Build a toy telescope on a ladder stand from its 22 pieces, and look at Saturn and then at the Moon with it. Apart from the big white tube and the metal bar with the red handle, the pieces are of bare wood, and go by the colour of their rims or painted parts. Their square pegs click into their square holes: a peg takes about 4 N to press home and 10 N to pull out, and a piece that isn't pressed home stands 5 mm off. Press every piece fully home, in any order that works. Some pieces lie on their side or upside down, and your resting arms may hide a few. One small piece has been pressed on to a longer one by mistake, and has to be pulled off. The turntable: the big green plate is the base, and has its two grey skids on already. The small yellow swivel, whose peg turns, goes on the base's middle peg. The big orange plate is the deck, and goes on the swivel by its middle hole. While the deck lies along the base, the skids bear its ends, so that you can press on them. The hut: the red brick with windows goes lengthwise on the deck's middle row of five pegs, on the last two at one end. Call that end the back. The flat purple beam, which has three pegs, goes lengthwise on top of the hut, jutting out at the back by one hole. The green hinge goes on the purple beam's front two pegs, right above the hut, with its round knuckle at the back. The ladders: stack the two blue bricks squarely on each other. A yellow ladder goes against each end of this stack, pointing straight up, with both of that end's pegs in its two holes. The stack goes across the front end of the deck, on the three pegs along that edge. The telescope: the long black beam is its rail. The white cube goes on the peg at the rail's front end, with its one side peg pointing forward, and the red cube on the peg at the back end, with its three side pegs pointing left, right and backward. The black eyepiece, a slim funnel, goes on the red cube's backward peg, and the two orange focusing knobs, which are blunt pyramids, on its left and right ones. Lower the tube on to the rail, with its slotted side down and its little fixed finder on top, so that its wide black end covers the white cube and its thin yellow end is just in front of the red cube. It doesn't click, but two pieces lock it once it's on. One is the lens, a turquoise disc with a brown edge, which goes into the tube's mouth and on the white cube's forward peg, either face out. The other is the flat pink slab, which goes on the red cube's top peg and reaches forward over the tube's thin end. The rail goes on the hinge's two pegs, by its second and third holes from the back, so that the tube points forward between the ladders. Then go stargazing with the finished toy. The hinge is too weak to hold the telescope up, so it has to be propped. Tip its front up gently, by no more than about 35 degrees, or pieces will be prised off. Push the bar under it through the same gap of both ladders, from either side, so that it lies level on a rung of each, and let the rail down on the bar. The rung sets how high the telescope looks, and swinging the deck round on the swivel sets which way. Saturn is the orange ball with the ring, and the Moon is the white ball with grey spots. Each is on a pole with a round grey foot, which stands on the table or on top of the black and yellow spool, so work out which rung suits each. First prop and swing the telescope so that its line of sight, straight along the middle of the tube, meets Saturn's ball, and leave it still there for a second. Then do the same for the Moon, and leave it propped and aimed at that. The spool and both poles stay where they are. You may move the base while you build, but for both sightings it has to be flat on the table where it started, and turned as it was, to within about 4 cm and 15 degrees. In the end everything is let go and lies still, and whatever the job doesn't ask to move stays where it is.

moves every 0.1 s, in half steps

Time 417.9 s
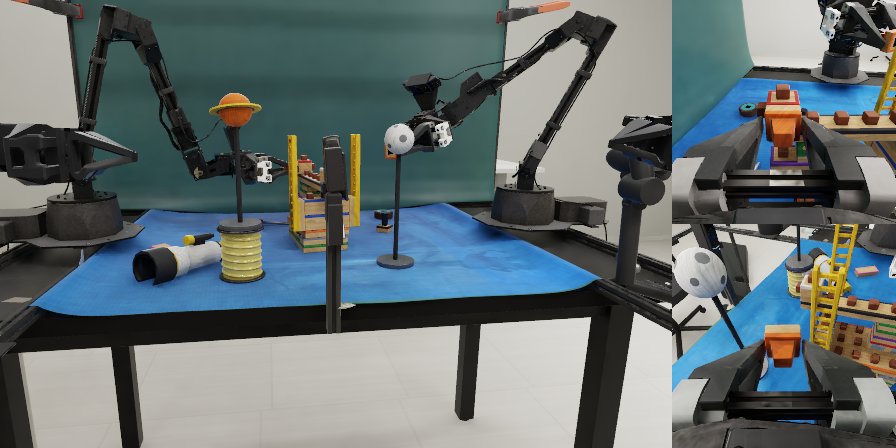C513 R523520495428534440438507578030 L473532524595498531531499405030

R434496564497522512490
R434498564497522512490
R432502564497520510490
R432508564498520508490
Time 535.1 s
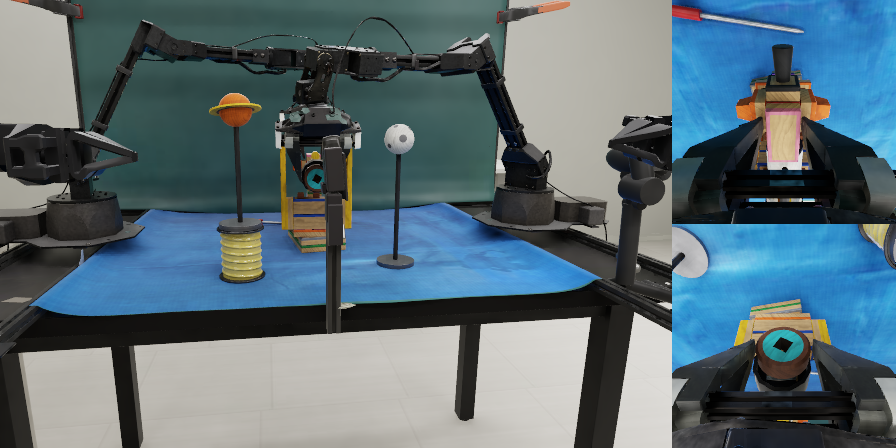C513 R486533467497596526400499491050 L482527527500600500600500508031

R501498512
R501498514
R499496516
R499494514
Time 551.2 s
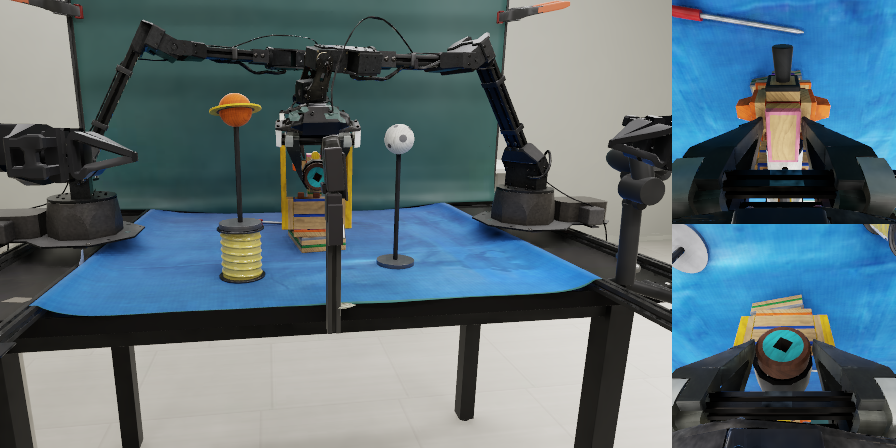C513 R486532469497596526400500492050 L482527527500600500600500508031

R503502486
R503500488
R503500490
R502500494
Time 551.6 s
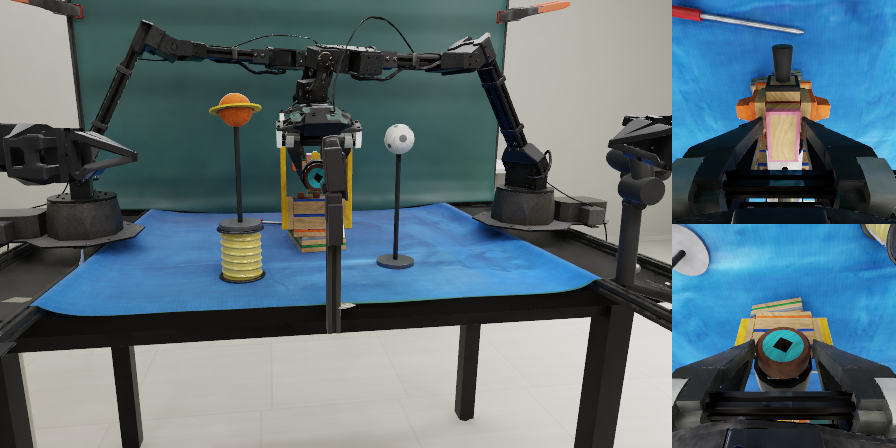C513 R486532467497596526400499491050 L482527527500600500600500508031

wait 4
R500500502
R498500506
R500500508
R499500510
R499502512
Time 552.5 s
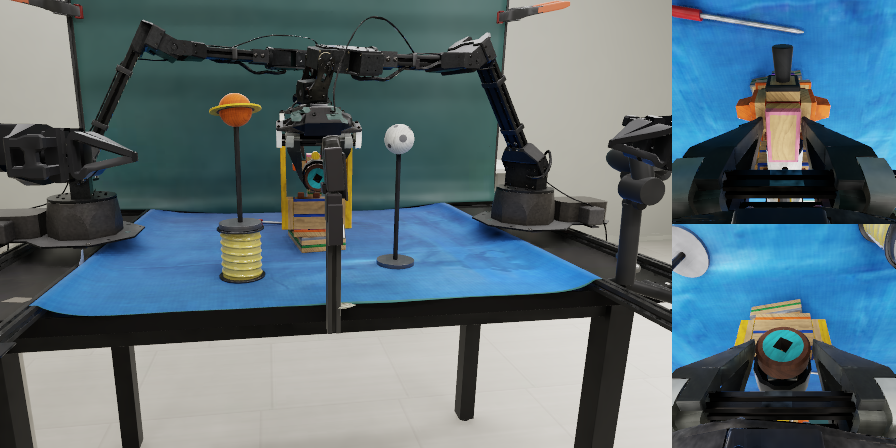C513 R486533467496597526400499491050 L482527527500600500600500508031

R501502514
R501500514
R499496514
R499494514
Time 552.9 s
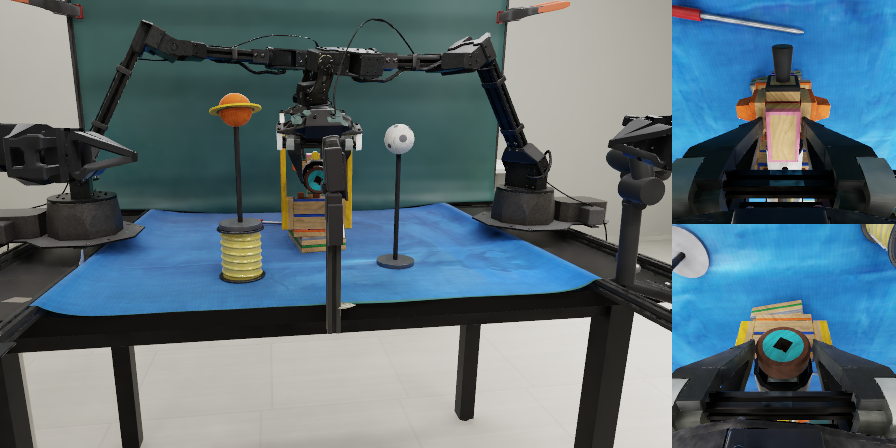C513 R486533467497596526400499490050 L482527527500600500600500508031

R499494514
R499494514
R499492514
R497492510
R500492504
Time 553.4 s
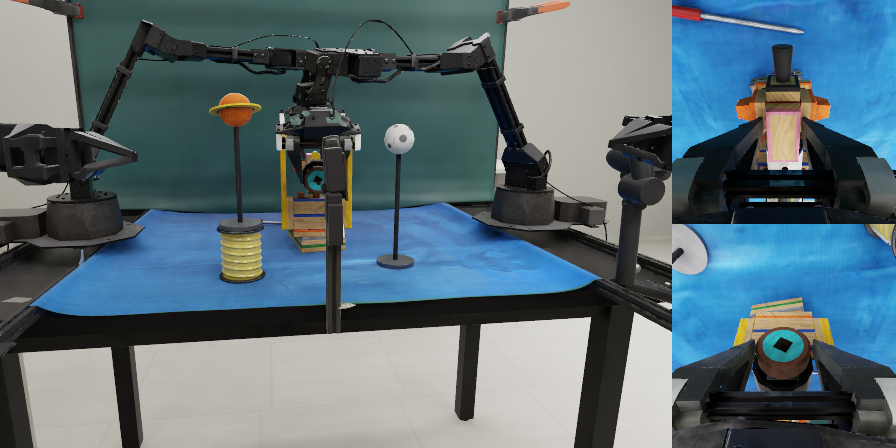C513 R486533468497596526400500491050 L482527527500600500600500508031

R500492502
R500496500
hold
hold
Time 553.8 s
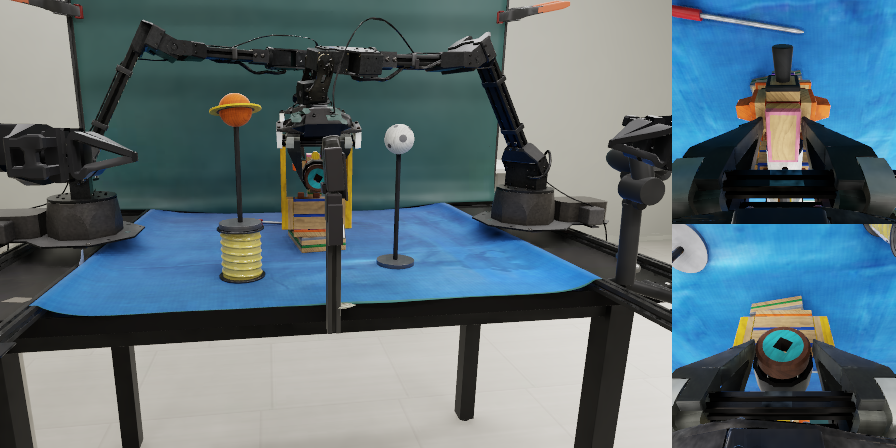C513 R486533469497596526400499491050 L482527527500600500600500508031

hold
R500500504
R499500510
R499498510
R500500508
R498500508
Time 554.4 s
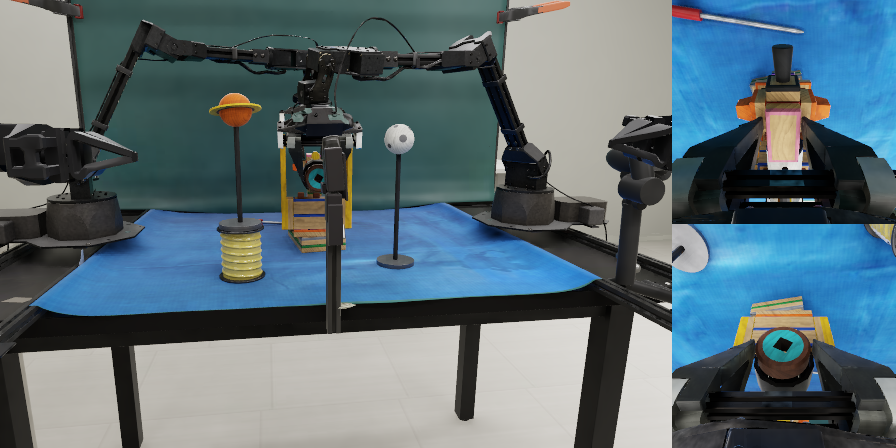C513 R486533469497597526401499490050 L482527527500600500600500508031

R498500508
R498500508
R498500508
R498500508
R498500508
R498502508
R498498506
R498498506
R498498506
R498500506
R498498506
R498500504
R498500504
R498498504
R498498506
R498500504
R498500498
R498500492
R499500488
R499502484
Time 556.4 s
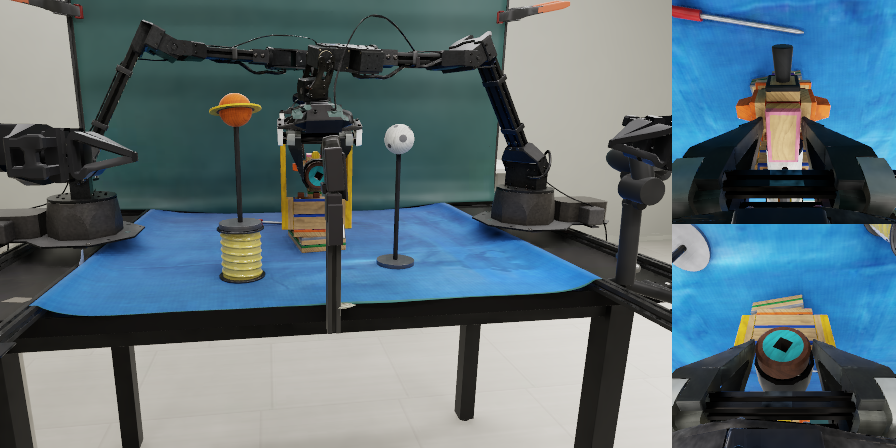C513 R486531469497597526400499490050 L482527527500600501600500508031

R501508478
R501512478
R503514480
R503516480
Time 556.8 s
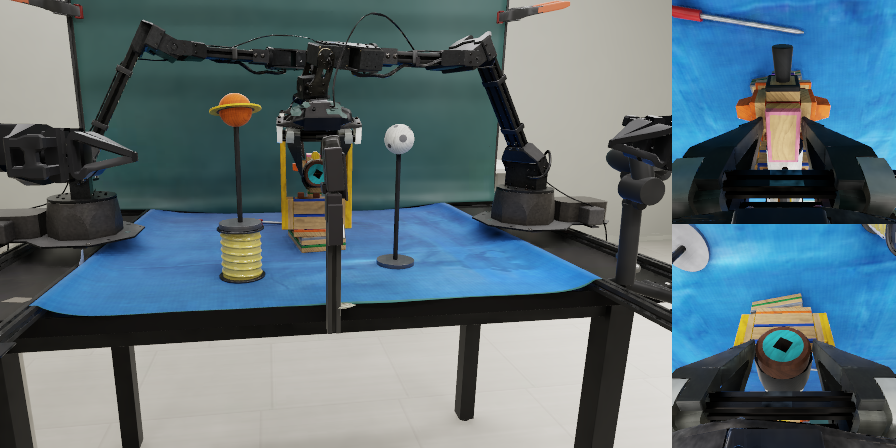C513 R486531469497597526400499491050 L482527527500600501600500508031

R503516480
R503516478
R503516480
R503512480
R503508482
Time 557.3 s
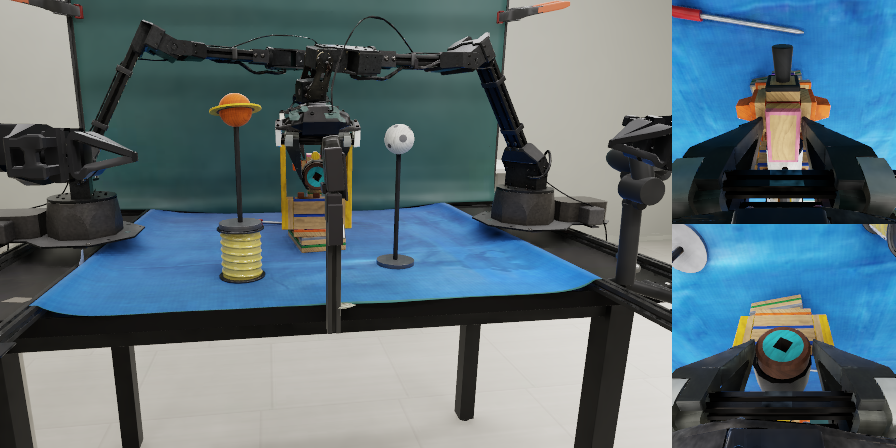C513 R486532469497596526400499492050 L482527527500600501600500508031

R505504482
R505500486
R505500488
R505500488
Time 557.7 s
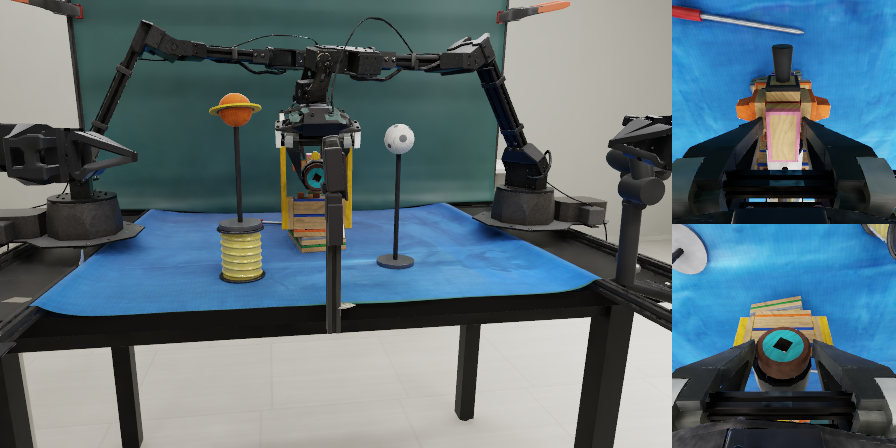C513 R486532468497596527400499491050 L482527527500600501600500508031

R502500492
R502500496
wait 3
R500498504
R500496504
R500498508
R499498510
R499498510
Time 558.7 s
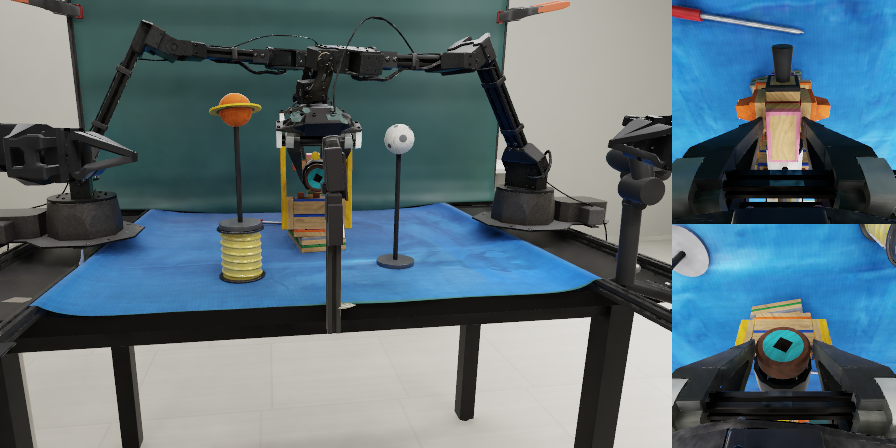C513 R486533467497596526400499491050 L482527527500600501600500508031

R499496512
R499496514
R501496512
R501496512
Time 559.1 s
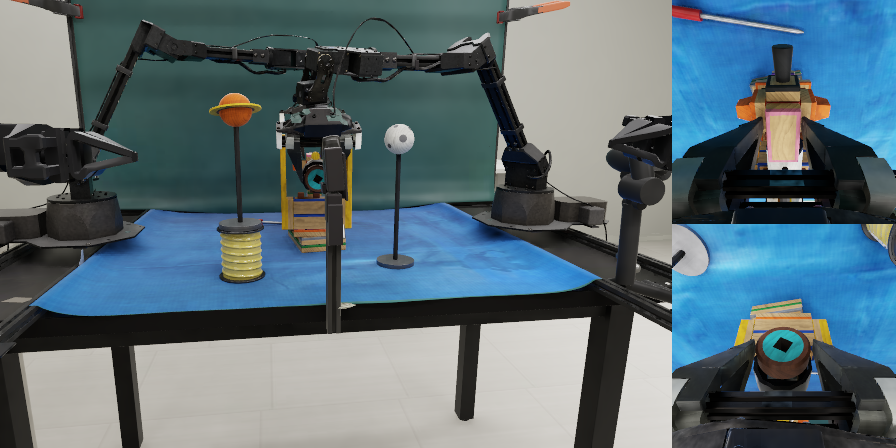C513 R486533467497596526400500490050 L482527527500600501600500508031

R501494512
R499490510
R499492510
R500492508
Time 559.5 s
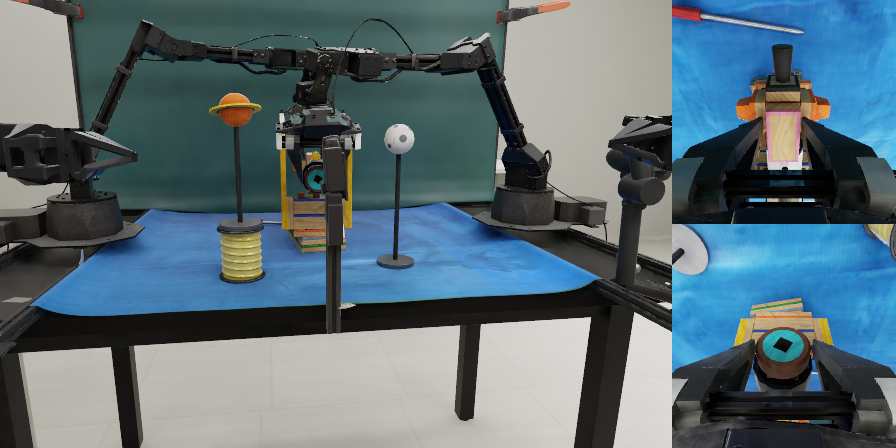C513 R486533468497596526400500490050 L482527527500600500600500508031

R500494506
R500496502
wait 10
R500500506
R502500508
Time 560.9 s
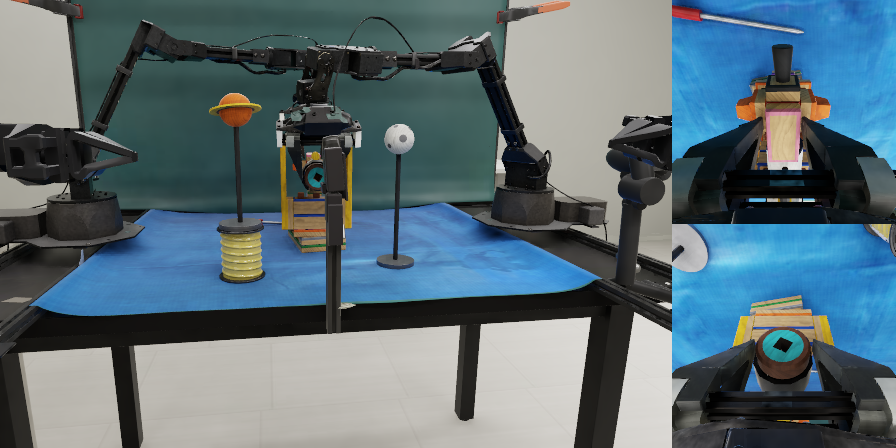C513 R486532469497596526400499490050 L482527527500600500600500508031

R499502510
R500500508
R497502510
R500502506
R498500508
R498500508
R500502506
R500502506
R500500506
R498500506
R498500506
R498500506
R498500506
R500500504
R500500504
R498500506
R500500504
R500500498
R500502492
R501502488
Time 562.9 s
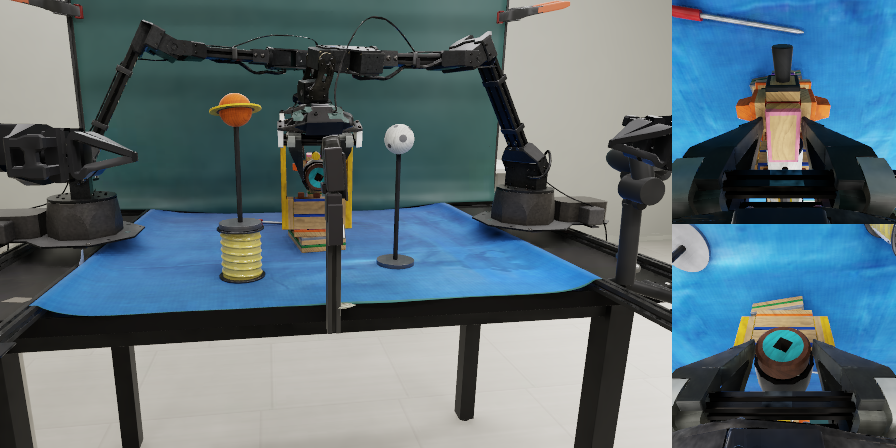C513 R487532469497597526401500490050 L482527527500600500600500508031

R499502484
R499502480
R499504480
R499510480
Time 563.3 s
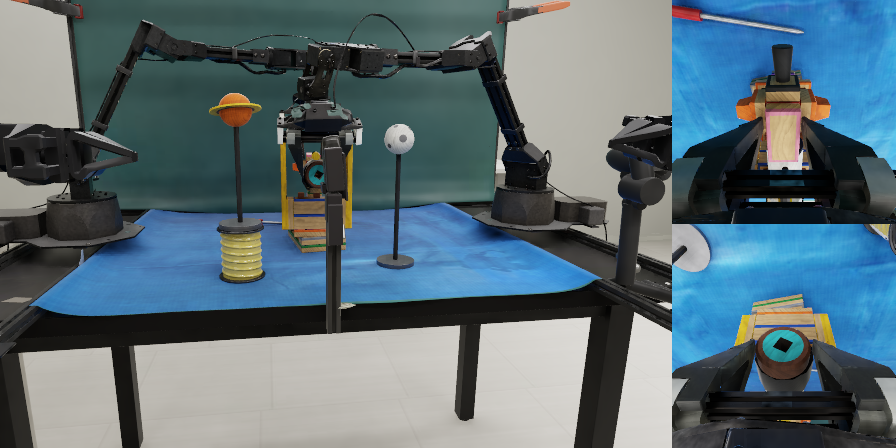C513 R486531469497597526400499491050 L482527527500600500600500508031

R499510480
R499510482
R501512480
R499510480
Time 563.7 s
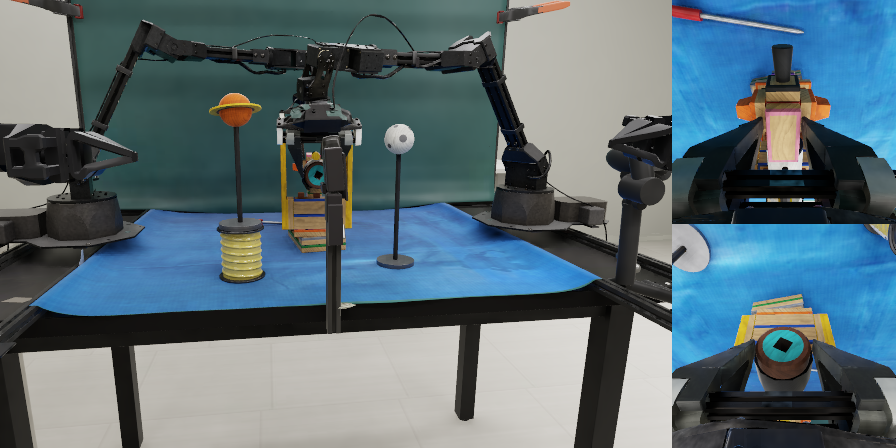C513 R486531469497596526400499492050 L482527527500600500600500508031

R501510482
R503504482
R503502484
R505502486
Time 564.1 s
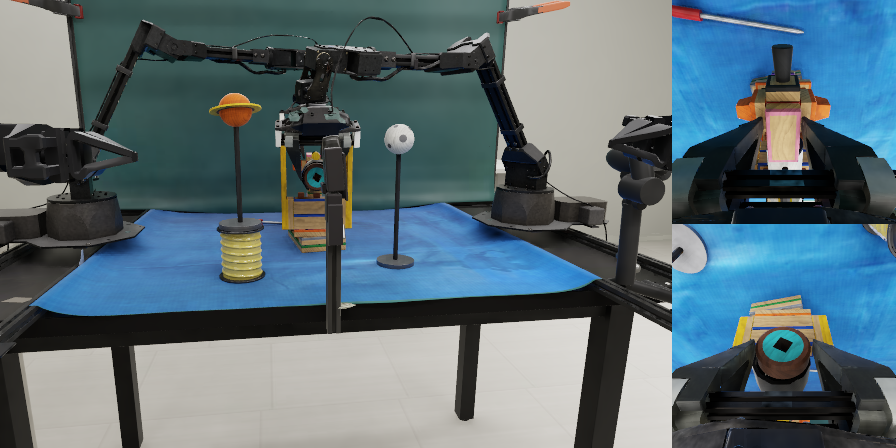C513 R486532468497596527400499492050 L482527527500600500600500508031

R505502488
R502500492
R502500496
hold
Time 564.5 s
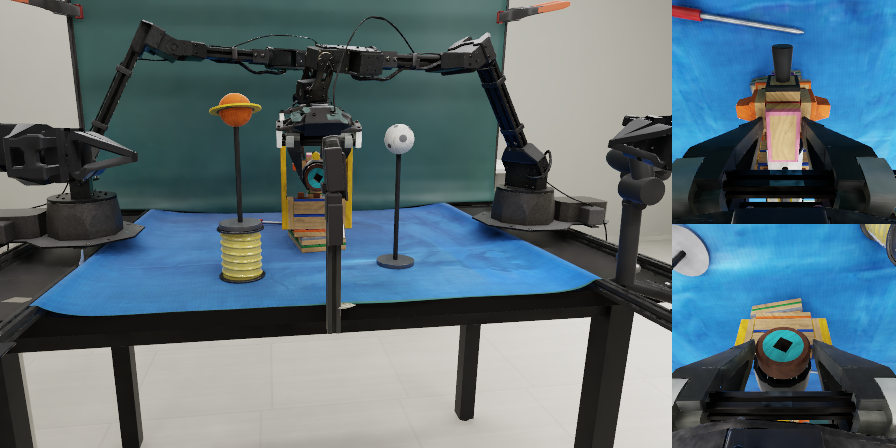C513 R486532467497596526400499491050 L482527527500600500600500508031

hold
R502500502
R504502506
R504500508
R503498512
R503496514
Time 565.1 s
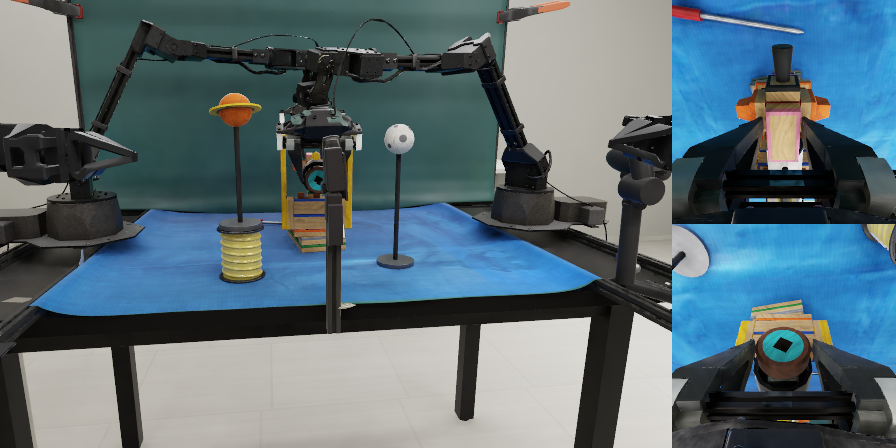C513 R486534467497596526400500490050 L482527527500600500600500508031

R501494514
R501490512
R501488512
R501486514
R501488514
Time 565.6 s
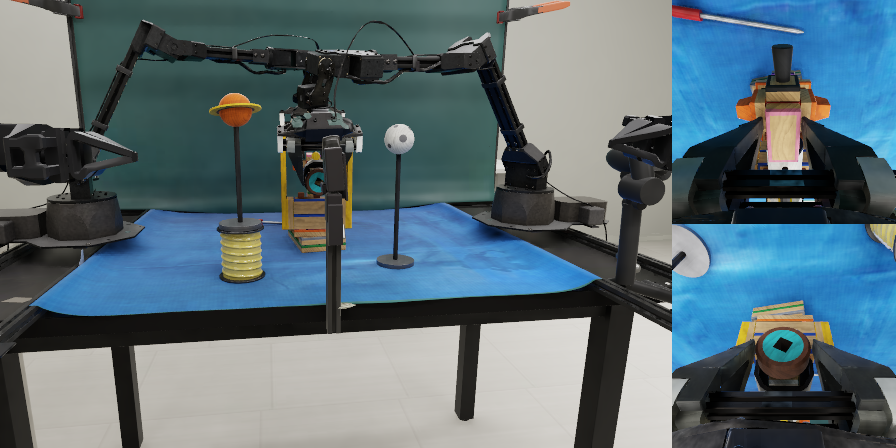C513 R487534467498596527400500490050 L482527527500600500600500508031

R501488512
R499486512
R499484512
R499488510
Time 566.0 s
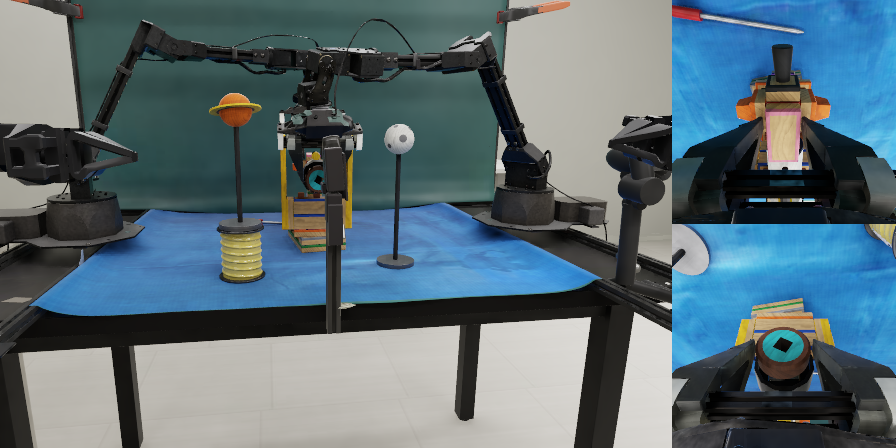C513 R487533468497596526400499490050 L482527527500600500600500508031

R500494506
hold
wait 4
R500500504
R499500510
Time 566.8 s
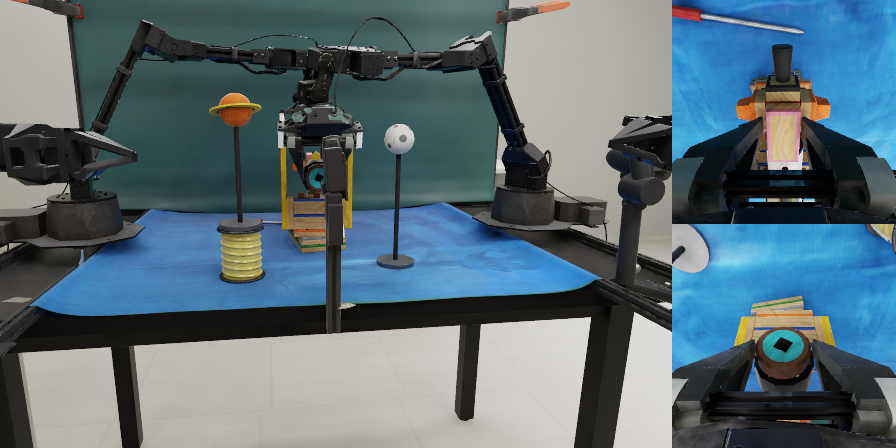C513 R487533469497597526400499490050 L482527527500600500600500508031

R499502510
R498500508
R498502508
R498502508
R498500508
R498500508
R498500508
R498500508
R496500508
R496502508
R498500506
R496500508
R498502506
R496500508
R498500506
R498500506
R498502500
R498500492
R499500488
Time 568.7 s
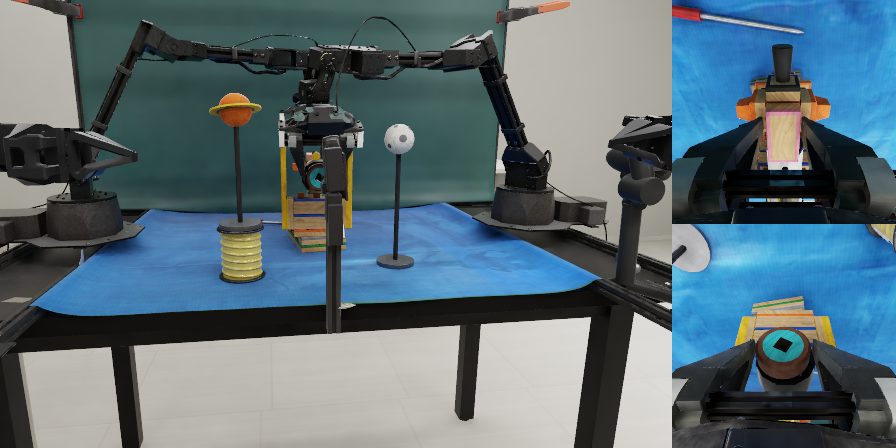C513 R487532469497597526401499490050 L482527527500600501600500508031

R499500484
R499504478
R501508480
R501510480
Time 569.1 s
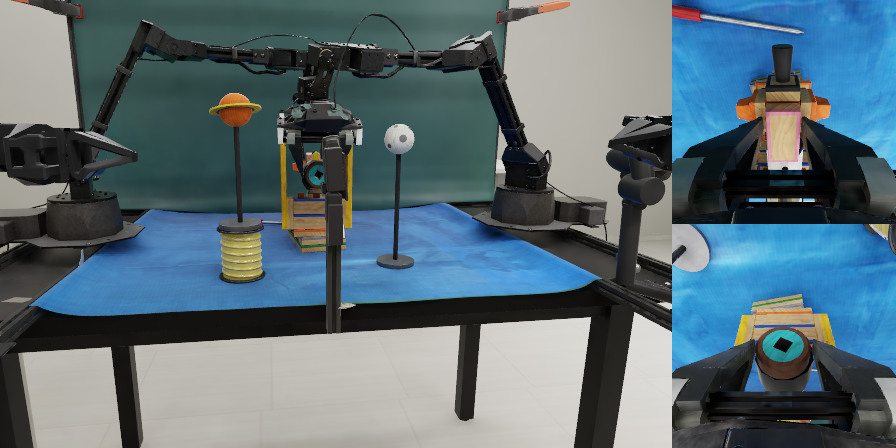C513 R486531469497597526400499491050 L482527527500600501600500508031

R503510480
R503510480
R503510480
R503510482
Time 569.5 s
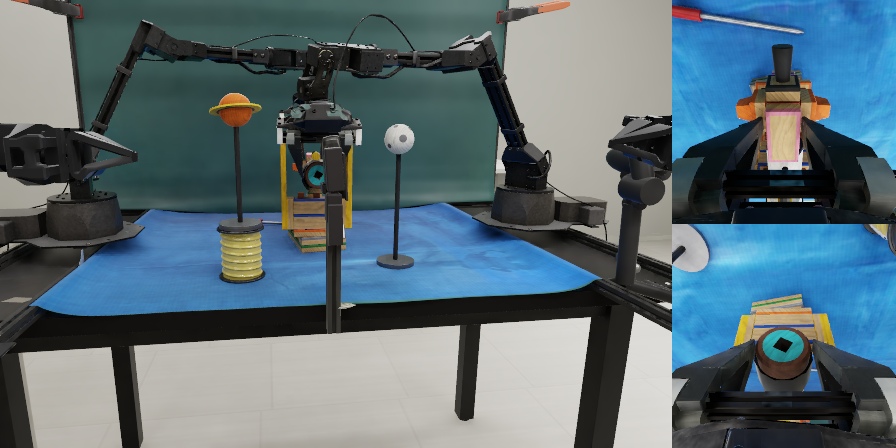C513 R486531469497596526400499491050 L482527527500600501600500508031

R503510482
R505506482
R505502484
R505502486
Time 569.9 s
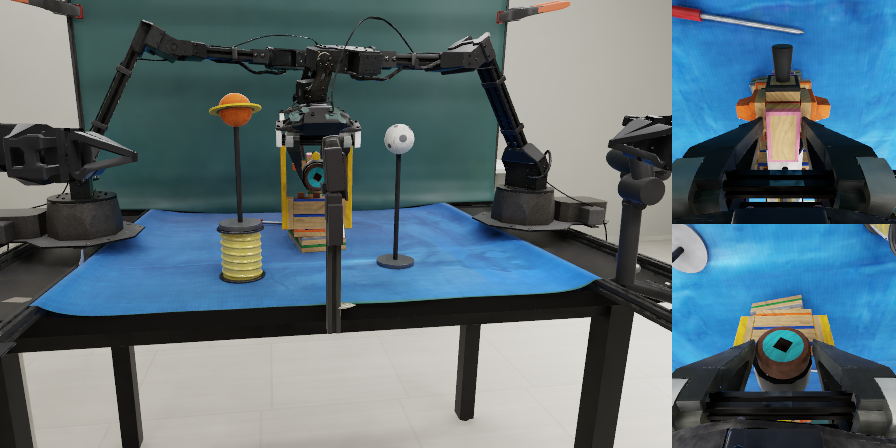C513 R486532469497596526400499492050 L482527527500600501600500508031

R505500488
R505500488
R502500492
hold
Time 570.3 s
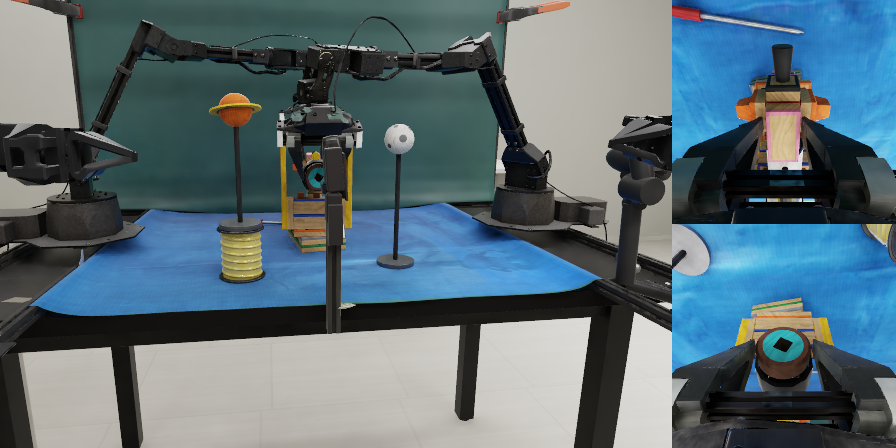C513 R486532467497596526400499491050 L482527527500600501600500508031

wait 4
R498500502
R496502504
R498502506
R497502510
R497500512
R499502514
R499500512
R501502514
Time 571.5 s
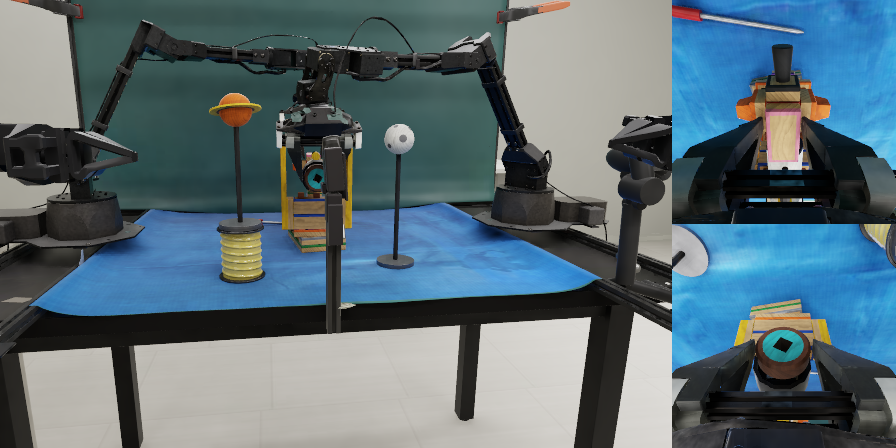C513 R486533467496596526400499490050 L482527527500600500600500508031

R501500512
R501500512
R501498512
R499498512
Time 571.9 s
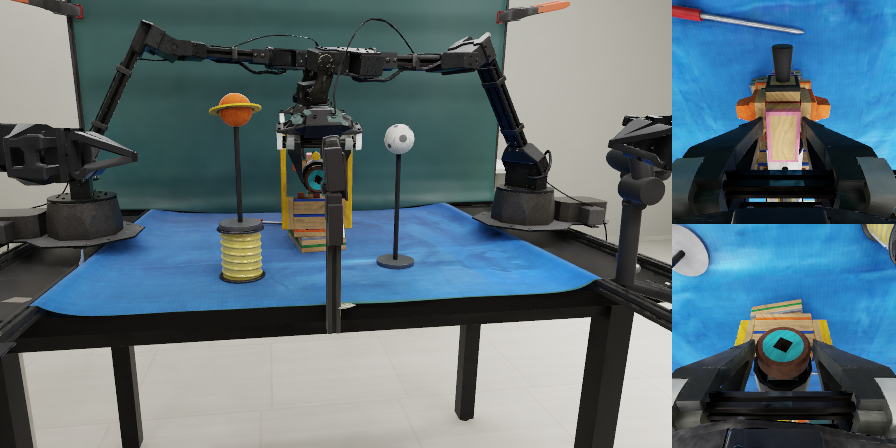C513 R486533468497596526400500490050 L482527527500600500600500508031

R499496512
R500494508
R500494502
R500492500
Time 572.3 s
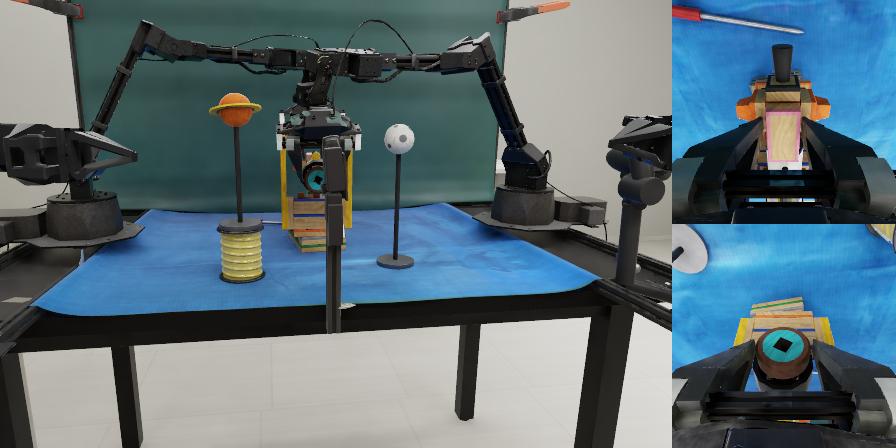C513 R486533469497596526400500491050 L482527527500600500600500508031

R500494500
R500496498
hold
hold
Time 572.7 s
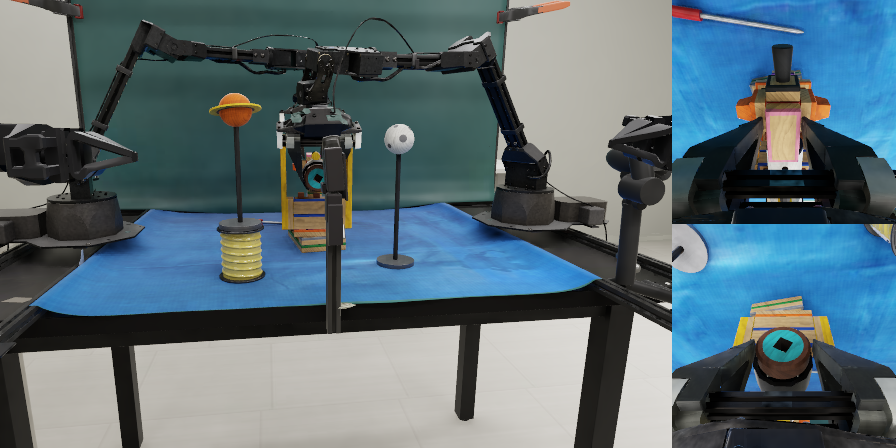C513 R486533469497596526400499491050 L482527527500600500600500508031

hold
R498500504
R497500510
R500498508
R498500508
R498498508
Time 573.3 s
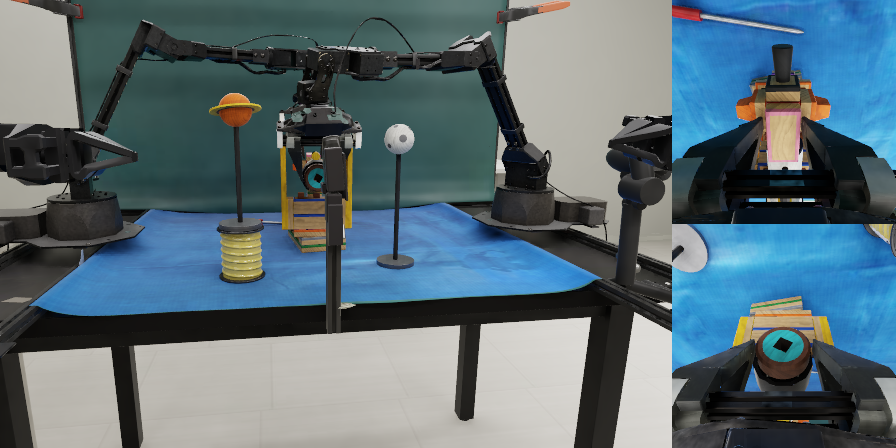C513 R486533469497597526401499490050 L482527527500600500600500508031

R500500506
R498500508
R500500508
R498500508
R498502508
R498500506
R500502506
R498500506
R500500504
R498500506
R500500498
R500498494
R501500490
R501500484
R501500480
R499504480
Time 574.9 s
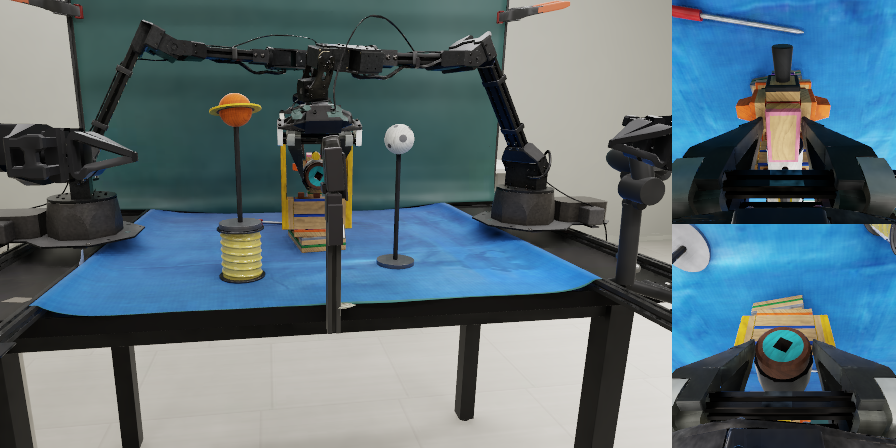C513 R486532469497597526400499491050 L482527527500600500600500508031

R501506480
R501508480
R501512482
R501508480
R501512482
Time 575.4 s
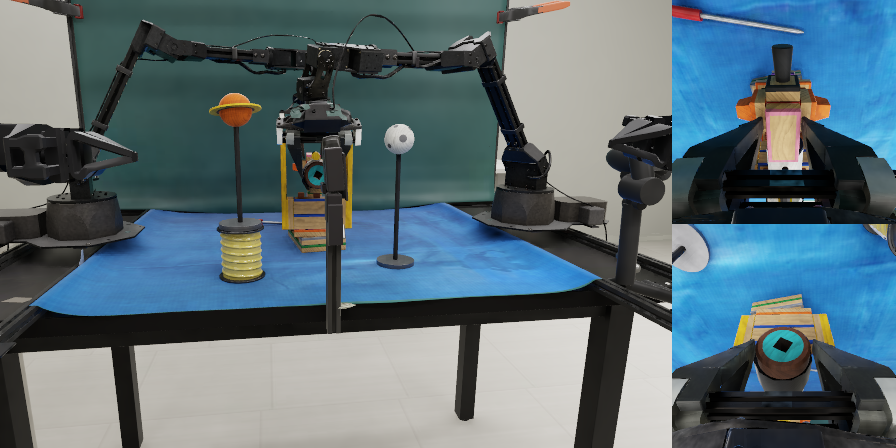C513 R486531469497597526400499491050 L482527527500600500600500508031

R503508480
R503508486
R503504486
R503504488
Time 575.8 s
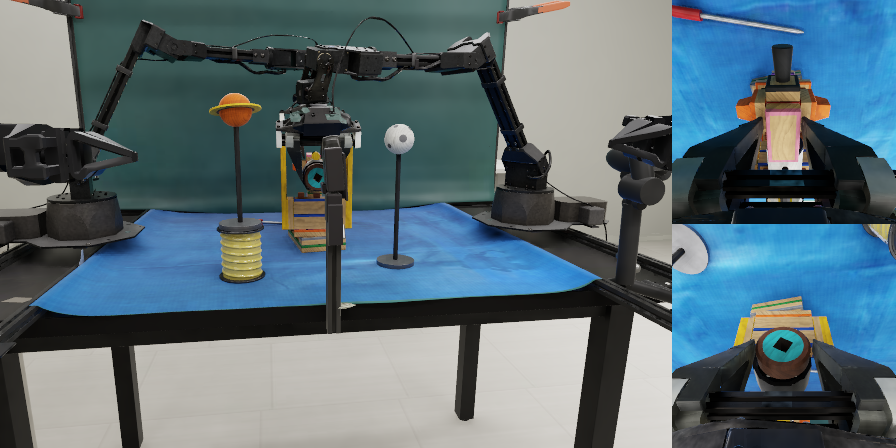C513 R486532468497596527400499491050 L482527527500600500600500508031

R502502492
hold
hold
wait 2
R501500484
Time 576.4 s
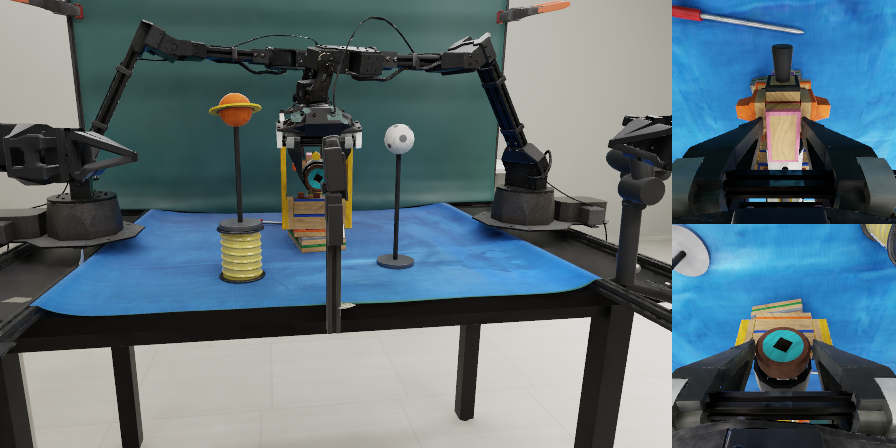C513 R486533467497596526400499491050 L482527527500600500600500508031

R504498470
R505500474
R505500484
L490498497500488500490
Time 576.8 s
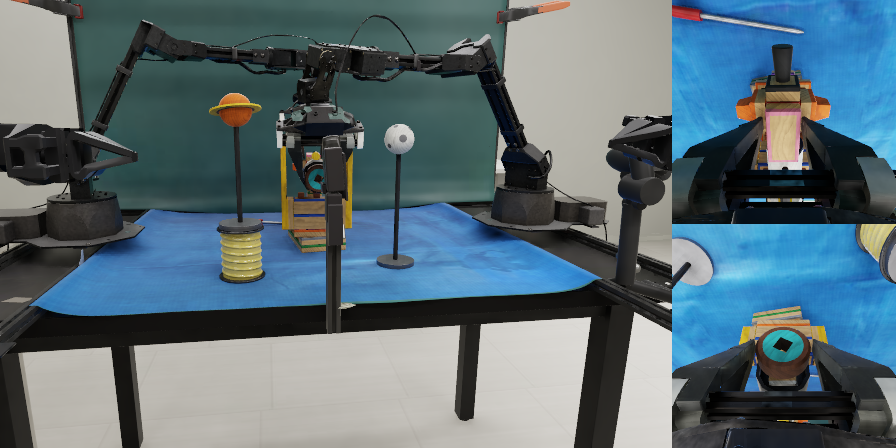C513 R487532463497597526400499490050 L482527527500600501600500509031

R498502504 L482498497500478500490
L474502495500472500490
R500500504 L470500494500468500490
L470500492500468500490
